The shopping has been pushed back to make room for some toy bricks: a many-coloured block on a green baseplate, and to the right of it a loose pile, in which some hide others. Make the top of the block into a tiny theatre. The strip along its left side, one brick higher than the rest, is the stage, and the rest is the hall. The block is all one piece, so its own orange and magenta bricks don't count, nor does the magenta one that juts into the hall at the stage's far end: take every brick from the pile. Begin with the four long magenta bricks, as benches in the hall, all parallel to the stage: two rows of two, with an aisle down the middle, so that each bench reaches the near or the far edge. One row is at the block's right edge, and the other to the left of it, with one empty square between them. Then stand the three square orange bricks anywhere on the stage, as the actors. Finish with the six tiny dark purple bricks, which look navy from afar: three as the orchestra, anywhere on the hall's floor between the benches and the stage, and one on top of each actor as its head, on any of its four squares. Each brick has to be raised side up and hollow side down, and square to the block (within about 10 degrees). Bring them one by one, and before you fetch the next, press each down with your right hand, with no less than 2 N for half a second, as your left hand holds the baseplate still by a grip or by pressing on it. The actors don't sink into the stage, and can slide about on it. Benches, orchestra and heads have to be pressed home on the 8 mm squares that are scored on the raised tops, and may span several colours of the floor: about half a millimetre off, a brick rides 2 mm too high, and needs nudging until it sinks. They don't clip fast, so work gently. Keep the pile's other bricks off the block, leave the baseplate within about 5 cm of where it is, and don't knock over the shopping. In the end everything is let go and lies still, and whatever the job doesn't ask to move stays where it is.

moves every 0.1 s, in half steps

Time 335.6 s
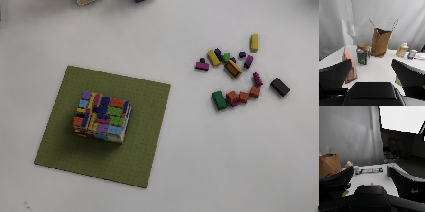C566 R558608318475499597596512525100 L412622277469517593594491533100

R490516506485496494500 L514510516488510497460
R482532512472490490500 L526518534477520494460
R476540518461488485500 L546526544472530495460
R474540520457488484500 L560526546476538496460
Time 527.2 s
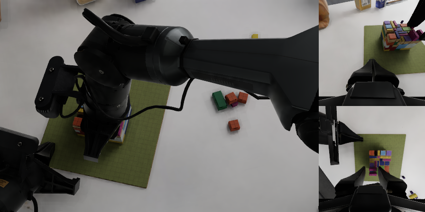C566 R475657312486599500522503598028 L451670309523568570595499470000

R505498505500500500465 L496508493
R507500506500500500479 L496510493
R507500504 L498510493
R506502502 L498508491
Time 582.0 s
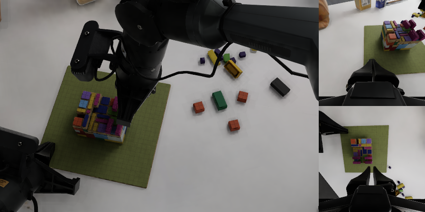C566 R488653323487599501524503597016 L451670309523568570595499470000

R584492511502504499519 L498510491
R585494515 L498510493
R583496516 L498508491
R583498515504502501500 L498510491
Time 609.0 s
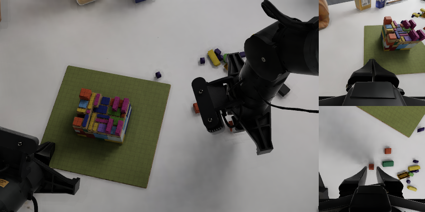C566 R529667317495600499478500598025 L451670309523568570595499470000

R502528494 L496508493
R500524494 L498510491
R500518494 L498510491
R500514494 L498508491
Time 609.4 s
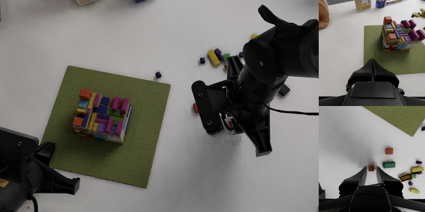C566 R529669317495600500478499597025 L451670309523568570595499470000

R500512494 L496510493
R500512494 L498510493
R502510494 L498508491
R502510494 L498508491
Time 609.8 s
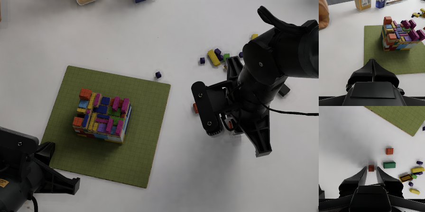C566 R529670317495600500477499597025 L451670309523568570595499470000

R500508494500500500481 L498510491
R499504496500500500481 L496510493
R499502498499500502491 L496508493
R501502498499500502493 L498508493
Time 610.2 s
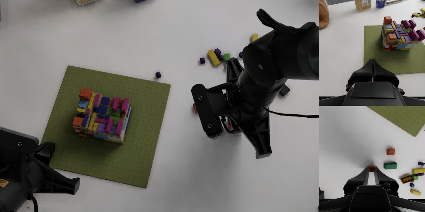C566 R529670316495600499477499597014 L451670309523568570595499470000

R501502498500500500493 L498510491
R502502499498502499493 L498510491
L498508493
L498508491
L498510491
L496510493
L496508493
L498508493
L498510491
L498510491
L498508491
L498508491
L498510493
L496510493
L496508493
R500490500 L498510491
R502480501 L498510491
R473456501499510502490 L498508491
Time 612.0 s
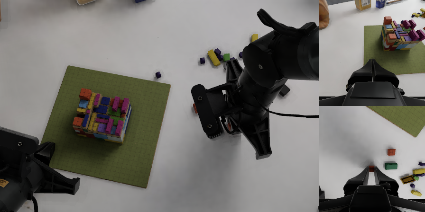C566 R528670316495600499477500597014 L451670309523568570595499470000

R444434501499522504490 L498508493
R419428507501524504490 L498510491
R411434509503522505490 L498510491
R411442507503518505490 L498508493
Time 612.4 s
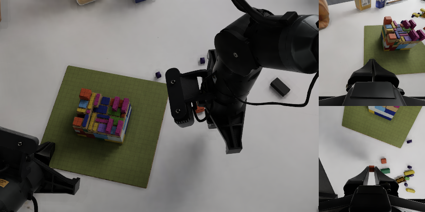C566 R517662316493600497490502599014 L451670309523568570595499470000

R441460504501512502490 L496508493
R441464504501510502490 L496510493
R432464504501508502490 L498510491
R417458506503510503490 L498508491
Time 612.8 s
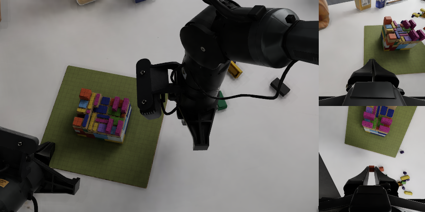C566 R506658316493600496497504600014 L451670309523568570595499470000

R438464506503508503490 L498508491
R437466503503508503490 L498510493
R431464504503510503490 L498510493
R417460506503512503490 L498510491
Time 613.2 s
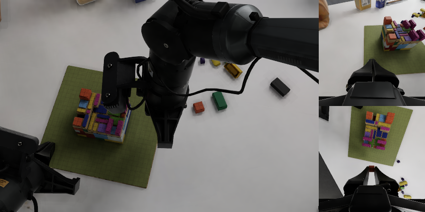C566 R495655315492600496503505600014 L451670309523568570595499470000

R436466505505508504490 L498508493
R438468506505508504490 L498508493
R430468506505508504490 L496510493
R415464508505512504490 L496510493
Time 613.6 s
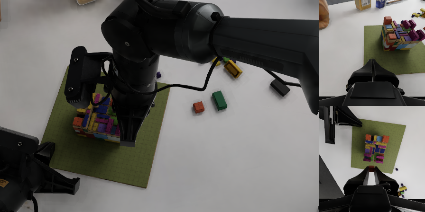C566 R484653315491600496509505599014 L451670309523568570595499470000

R436466505505508504490 L498510491
R445470505503510503490 L498508491
R446474506503510503490 L498508491
R444476507505510504490 L498510493
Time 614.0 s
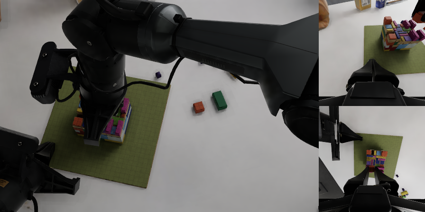C566 R474652316491599496516506599014 L451670309523568570595499470000

R450476507505510504490 L498510491
R468476504505504504490 L498508491
R476480506505504504490 L496508493
R478482506507504504490 L496510493
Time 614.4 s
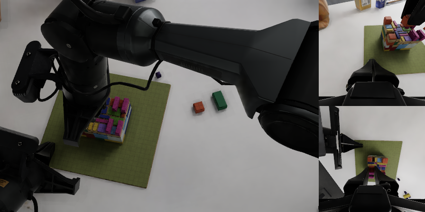C566 R469653315491599496520506598014 L451670309523568570595499470000

R475484508507504506490 L498510493
R475484508507502506490 L498508491
R477484508507502506490 L498508491
R481480507507502506490 L498510491
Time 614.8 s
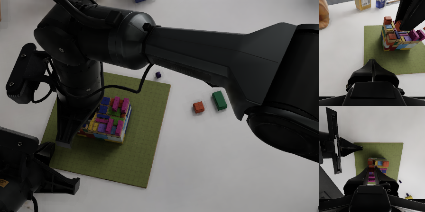C566 R467655315491600496522506597014 L451670309523568570595499470000

R486478505505500504490 L498510493
R487478503507498504490 L496508493
R489480501507498504490 L496508493
R489480501507498506490 L498510491
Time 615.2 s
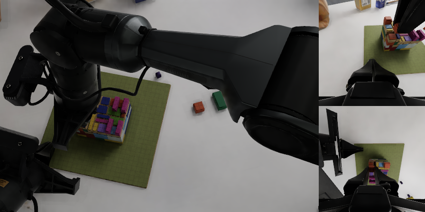C566 R466655315491600496523506597014 L451670309523568570595499470000

R491480504505498504490 L498510491
R492480506505498504490 L498508491
R492478506507498506490 L498510491
R492476506507498506490 L498510491
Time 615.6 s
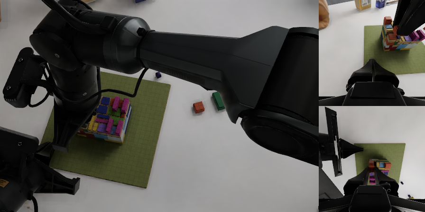C566 R466656314491600496523506597014 L451670309523568570595499470000

R492476506507498506490 L498508493
R492476506507498506490 L496508493
R495480505505500505490 L496510493
R495486505 L498510491
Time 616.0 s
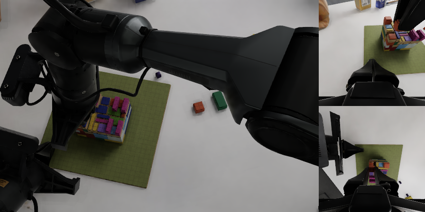C566 R465653315490599498522504597014 L451670309523568570595499470000

R497494503 L498508491
L498510491
L498510493
L498508491
L498508493
R498506499 L496510493
R498514499 L496510493
R498512499 L498508491
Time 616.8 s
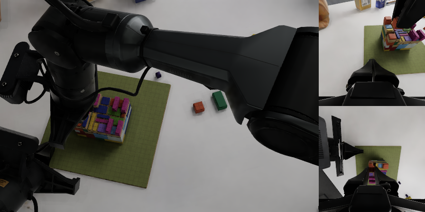C566 R464653315488599499522504597014 L451670309523568570595499470000

R501518498 L498508491
R504524495 L498510491
R504526495 L498510491
R504528495 L498508493
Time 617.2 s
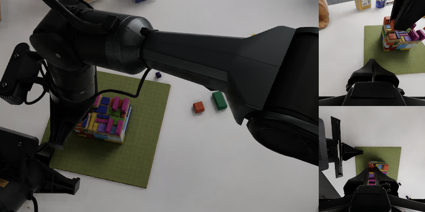C566 R464654315487599499522504597014 L451670309523568570595499470000

R504530495 L496508493
R504528495 L496510493
R505522495 L498510491
R505518495 L498508491
